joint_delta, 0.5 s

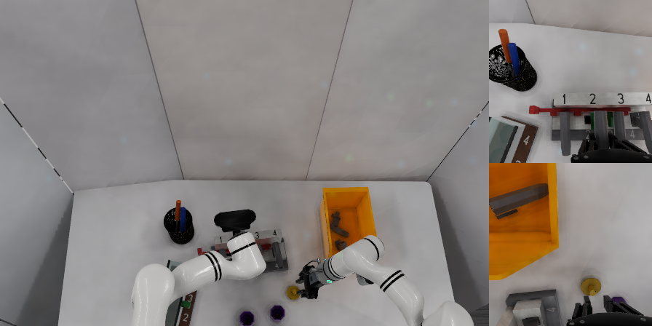R joints 46 97 -117 -62 -110 -73 298, 361 -112 69, 0 34 -94, -100 0 0, 27. L joints -85 -97 151 58 104 65 108, 433 47 129, 26 0 -97, 8 -100 2, 18. Camera 56 58 1359, 48 -2 -88, -3 -100 0

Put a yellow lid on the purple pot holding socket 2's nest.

R500500500500500500500501 L517480510475510480510482
